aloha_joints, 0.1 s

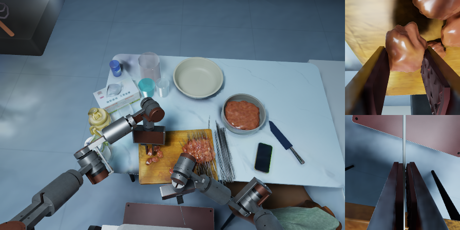R joints 138 -97 -145 -91 40 121 -129, 269 -42 40, 0 0 -100, -31 95 0, 2. L joints -138 -103 145 -56 -51 108 -56, 465 107 71, -39 0 -92, 0 -100 0, 23. Camera 42 -32 1258, 47 3 -88, 6 -100 0
[-2.403, -1.794, 2.537, -0.976, -0.887, 1.888, -0.978, 0.27, 2.402, -1.693, -2.523, -1.596, 0.700, 2.111, -2.245, 0.02]

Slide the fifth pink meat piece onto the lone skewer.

[-2.383, -1.810, 2.541, -0.995, -0.881, 1.867, -1.063, 0.23, 2.402, -1.693, -2.523, -1.596, 0.700, 2.111, -2.245, 0.00]
